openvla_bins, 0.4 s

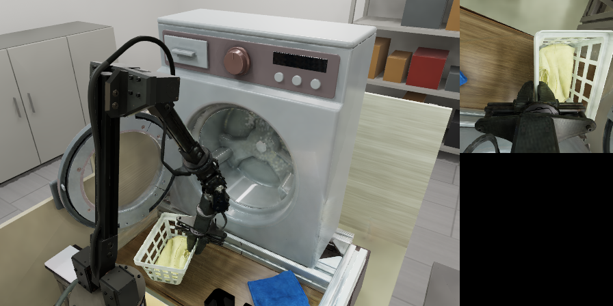R -67 182 714, -25 81 53, -94 -33 6, 7. Camera 599, 0 -87 -50

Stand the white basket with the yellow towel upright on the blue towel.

165 137 108 127 143 140 0
